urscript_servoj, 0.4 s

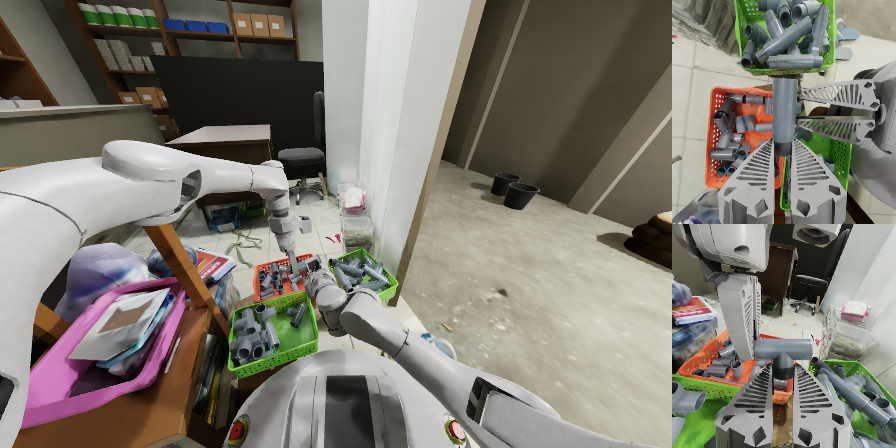R joints -35 -13 -51 -108 32 -48 -41, 574 113 186, 82 27 -51, 41 -90 18, 35. L joints -46 25 118 -62 -48 50 -60, 578 185 203, -6 -8 -100, -91 -40 9, 28. Base. Camera 40 23 759, 84 0 -55, 0 -100 0
servoj([-0.6175, -0.2193, -0.8933, -1.8927, 0.5562, -0.8384, -0.7103]) # right
rq_move(180) # right
servoj([-0.8062, 0.4312, 2.0637, -1.0757, -0.8368, 0.8792, -1.0435]) # left
rq_move(196) # left
set_base([0.000, 0.000, 0.0000])

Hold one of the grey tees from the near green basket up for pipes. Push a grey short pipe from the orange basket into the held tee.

servoj([-0.6175, -0.2211, -0.8929, -1.8947, 0.5606, -0.8386, -0.7056]) # right
rq_move(255) # right
servoj([-0.8061, 0.4266, 2.0642, -1.0654, -0.8412, 0.8724, -1.0422]) # left
rq_move(114) # left
set_base([0.000, 0.000, 0.0004])
